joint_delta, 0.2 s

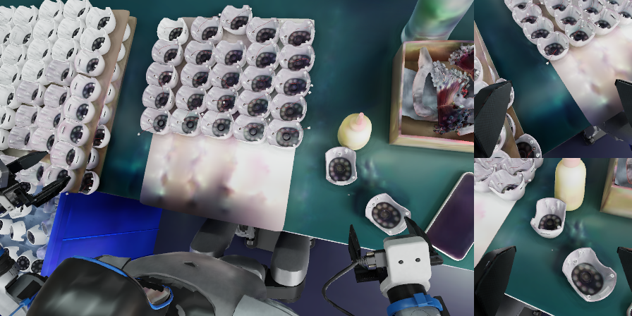R joints 21 -35 -69 -48 21 74 78, 160 -279 153, 77 30 -57, 33 -94 -4, 82. L joints 50 69 90 -6 -40 48 -85, 163 340 220, 71 -41 -57, -48 -88 3, 82. Camera 168 -186 709, 12 29 -95, 17 -95 -27

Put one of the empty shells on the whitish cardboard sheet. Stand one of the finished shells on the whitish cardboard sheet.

R497469523498496506490460 L497489493490503497511460
